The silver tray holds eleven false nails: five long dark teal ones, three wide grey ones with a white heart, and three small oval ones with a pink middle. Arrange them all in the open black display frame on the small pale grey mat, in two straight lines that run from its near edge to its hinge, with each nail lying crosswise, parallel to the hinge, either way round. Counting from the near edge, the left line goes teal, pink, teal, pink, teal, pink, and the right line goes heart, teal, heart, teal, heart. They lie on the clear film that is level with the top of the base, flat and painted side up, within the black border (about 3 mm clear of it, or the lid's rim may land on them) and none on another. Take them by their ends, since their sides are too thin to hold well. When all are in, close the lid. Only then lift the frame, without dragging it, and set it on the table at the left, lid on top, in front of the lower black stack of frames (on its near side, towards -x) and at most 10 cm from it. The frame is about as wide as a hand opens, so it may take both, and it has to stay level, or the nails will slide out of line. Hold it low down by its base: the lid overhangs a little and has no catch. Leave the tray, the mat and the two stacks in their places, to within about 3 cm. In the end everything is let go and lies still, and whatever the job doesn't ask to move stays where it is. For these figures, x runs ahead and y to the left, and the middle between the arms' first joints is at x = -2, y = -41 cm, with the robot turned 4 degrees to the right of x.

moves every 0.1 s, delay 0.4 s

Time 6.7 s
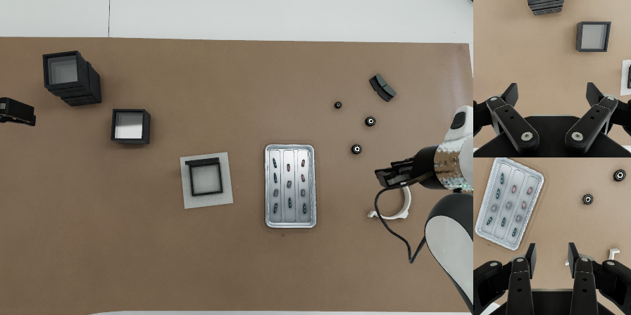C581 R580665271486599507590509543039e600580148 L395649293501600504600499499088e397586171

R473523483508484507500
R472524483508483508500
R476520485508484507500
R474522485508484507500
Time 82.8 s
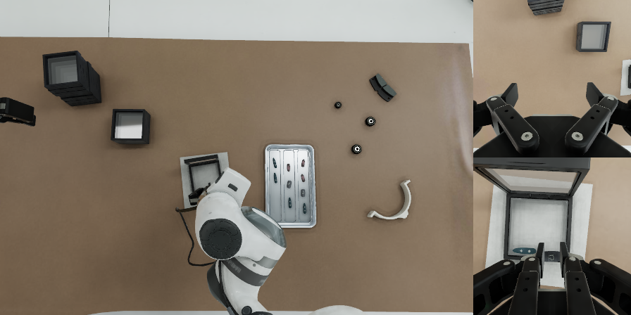C581 R488716267492595531598501521020e565595177 L395649293501600504600499499088e397586171

R501502506502503499490
R501500506
R501498506
R502496506
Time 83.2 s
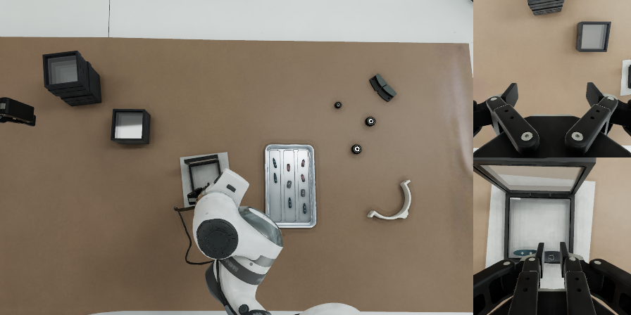C581 R488719267493595532598501519020e564596178 L395649293501600504600499499088e397586171

R503496506
R503496505
R503497504
R501498502
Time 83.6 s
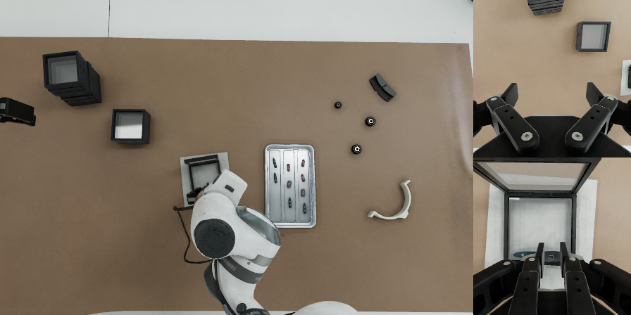C581 R487719267493595532598501518020e563597178 L395649293501600504600499499088e397586171

hold
hold
hold
hold
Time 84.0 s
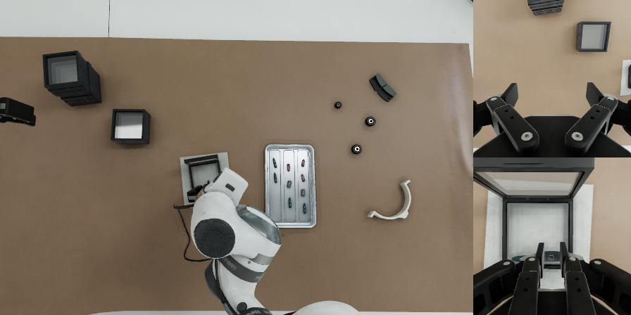C581 R488719269494594533599500517020e563597178 L395649293501600504600499499088e397586171

hold
R502503500
R502506500
R502507500
R501508499
R501507500
R500506500
R499504500
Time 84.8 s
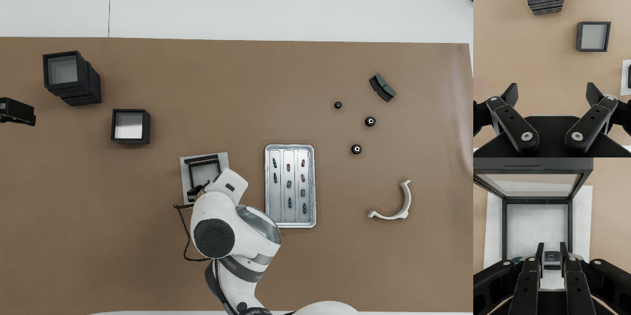C581 R488719269494594533599500517020e562597178 L395649293501600504600499499088e397586171

R499503501
R499502501
R498502501
R499502501
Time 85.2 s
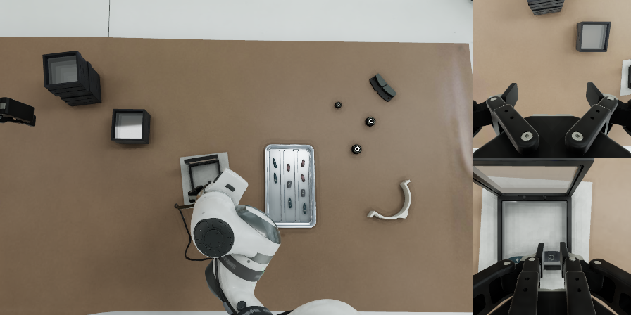C581 R489721268495594533599499516020e562598178 L395649293501600504600499499088e397586171

hold
hold
hold
hold
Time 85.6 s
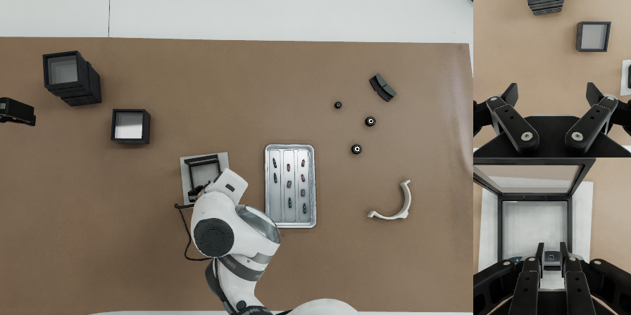C581 R488721269495594533599500517020e562598178 L395649293501600504600499499088e397586171

hold
hold
R501499499500500501514
R501499499500500501507
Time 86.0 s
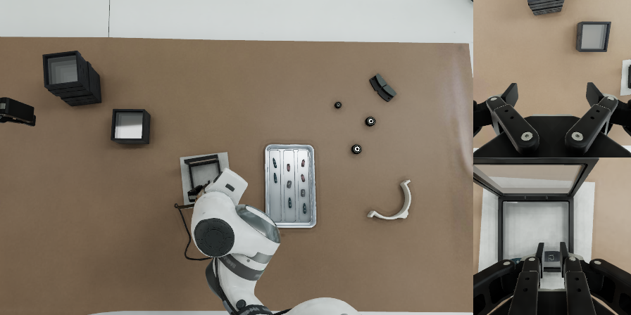C581 R488721269494594534599500517020e561598178 L395649293501600504600499499088e397586171

R501498499499500500507
R502498498
R501496497
R501494497
R502488497499498500500
